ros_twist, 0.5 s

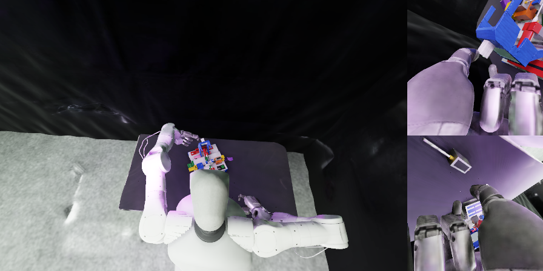R 216 -198 72, 12 48 -87, -96 26 1, 27, tips -39 -77 199, -35 -109 197, -18 -75 99, 1 -78 91, 19 -87 80. L 601 100 182, -18 -96 -21, 28 15 -95, 29, tips -44 77 197, -42 114 197, -17 75 101, 3 76 93, 21 82 84. Camera -86 36 1324, 53 2 -85, 8 -100 2

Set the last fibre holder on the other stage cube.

right_twist: {linear: {x: -0.020, y: -0.006, z: -0.015}, angular: {x: 0.00, y: 0.00, z: -0.05}}
right_gripper: {position: 0.029}
right_thumb: {thumb_x: 0.000, thumb_y: 0.000, thumb_z: 0.000}
right_index: {index_x: 0.000, index_y: 0.000, index_z: 0.000}
right_middle: {middle_x: 0.000, middle_y: 0.000, middle_z: 0.000}
right_ring: {ring_x: 0.000, ring_y: 0.000, ring_z: 0.000}
right_little: {little_x: 0.000, little_y: 0.000, little_z: 0.000}
left_twist: {linear: {x: 0.000, y: 0.000, z: 0.000}, angular: {x: 0.00, y: 0.00, z: 0.00}}
left_gripper: {position: 0.031}
left_thumb: {thumb_x: 0.000, thumb_y: 0.000, thumb_z: 0.000}
left_index: {index_x: 0.000, index_y: 0.000, index_z: 0.000}
left_middle: {middle_x: 0.000, middle_y: 0.000, middle_z: 0.000}
left_ring: {ring_x: 0.000, ring_y: 0.000, ring_z: 0.000}
left_little: {little_x: 0.000, little_y: 0.000, little_z: 0.000}
